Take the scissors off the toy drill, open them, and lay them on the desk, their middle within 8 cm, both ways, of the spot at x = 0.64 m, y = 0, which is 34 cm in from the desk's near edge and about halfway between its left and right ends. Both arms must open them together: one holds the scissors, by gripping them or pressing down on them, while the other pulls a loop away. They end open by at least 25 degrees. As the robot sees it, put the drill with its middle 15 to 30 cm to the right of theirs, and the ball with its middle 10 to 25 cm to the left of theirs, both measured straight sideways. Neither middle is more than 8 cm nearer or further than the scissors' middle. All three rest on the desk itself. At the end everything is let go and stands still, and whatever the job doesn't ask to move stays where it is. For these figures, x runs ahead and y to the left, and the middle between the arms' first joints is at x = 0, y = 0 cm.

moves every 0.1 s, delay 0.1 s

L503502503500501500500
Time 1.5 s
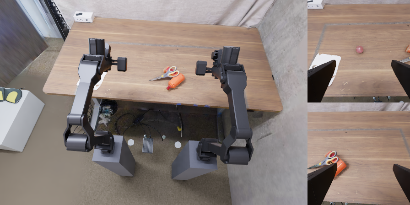C562 R573660384508563577600499491086 L453662391509564576599499489086

L511508512500505501500
L522516524500511502500
L534524533501517502500
L545532538502521503500
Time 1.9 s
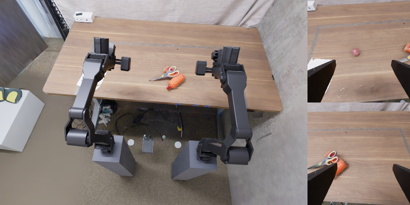C562 R573660384508563577600499491086 L459666397515564575598501479086

L555540539502524503500
L562547535503526504500
L566553528504527504500
L568556520504527503500
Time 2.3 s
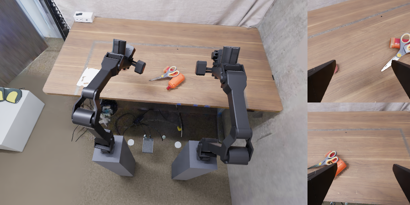C562 R573660384508563577600499491086 L478681409535563569588504452086

L566557511504526503500
L562554502505525502500
L553549495505522502500
L544541491504519501500
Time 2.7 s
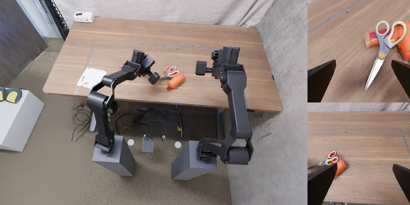C562 R573660384508563577600499491086 L504704412556561556564511424086

L532532491503514501500
L519520493502508501500
L506507498501503500500
hold
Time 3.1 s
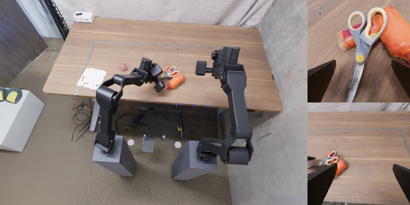C562 R573660384508563577600499491086 L517718407566559546547515413086

hold
hold
hold
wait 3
L502498501500500500460
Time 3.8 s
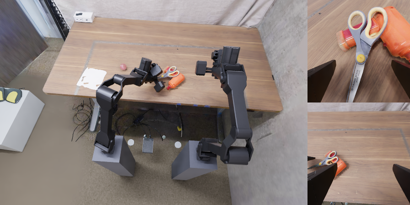C562 R573660384508563577600499491086 L517718407567559546547515413086

L504495503500501500460
L504497505500500500469
L503501503500500500491
L502504502500500500508
